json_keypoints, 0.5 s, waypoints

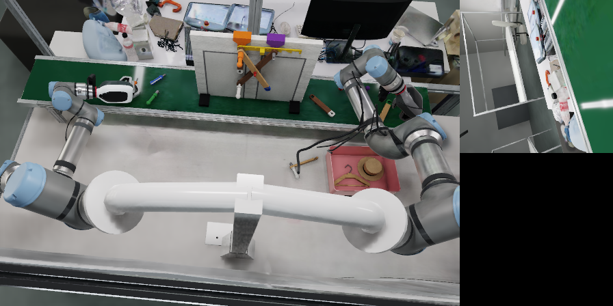R 669 -726 278, 47 -11 -87, -44 -89 -12, 41, tips -35 101 203, -33 158 204, -24 122 123, -46 121 109, -64 115 91. L 746 585 218, 66 -11 -74, -18 -98 -1, 19, tips 40 111 194, 37 146 195, 26 121 119, 47 120 105, 66 113 87. Camera -203 24 1623, 40 3 -92, 8 -100 0
{"right": {"points": [612.4, -712.6, 383.1, 682.5, -699.0, 281.9, 655.5, -753.7, 274.5], "thumb": [-34.6, 100.8, 203.2], "index": [-32.9, 157.8, 203.8], "middle": [-24.3, 121.6, 123.2], "ring": [-45.5, 121.0, 108.8], "little": [-63.9, 115.1, 90.6]}, "left": {"points": [667.0, 598.2, 306.7, 742.7, 565.3, 217.5, 749.6, 603.9, 217.7], "thumb": [40.1, 111.1, 193.9], "index": [36.7, 146.3, 195.0], "middle": [26.1, 121.0, 119.4], "ring": [47.4, 119.9, 105.2], "little": [65.7, 113.3, 87.2]}}

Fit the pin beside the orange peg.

{"right": {"points": [612.6, -712.3, 383.1, 683.6, -696.7, 282.1, 654.7, -755.5, 274.2], "thumb": [-34.6, 101.3, 203.0], "index": [-33.0, 157.1, 203.5], "middle": [-24.3, 121.6, 123.1], "little": [-64.0, 115.0, 90.7]}, "left": {"points": [667.3, 598.0, 300.2, 743.2, 565.8, 211.0, 749.8, 602.7, 211.2], "thumb": [40.1, 111.1, 194.0], "index": [36.7, 146.5, 195.1]}}
